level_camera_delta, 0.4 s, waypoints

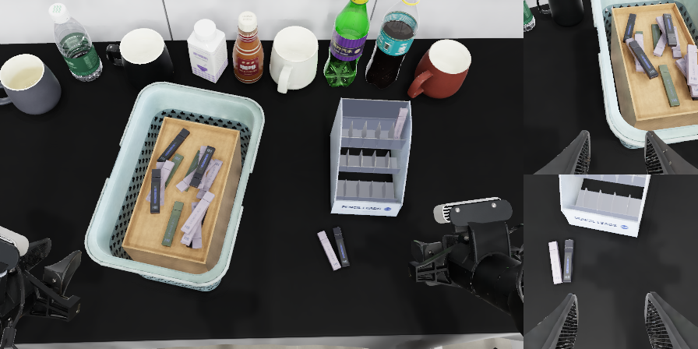R 249 680 194, -20 83 52, 97 11 19, 43. L -240 601 160, 27 68 68, 94 -3 -35, 37. Camera 856, 1 91 41, 100 -1 0

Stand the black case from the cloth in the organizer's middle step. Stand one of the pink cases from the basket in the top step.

R410588549457495487499 L623520549473524515501
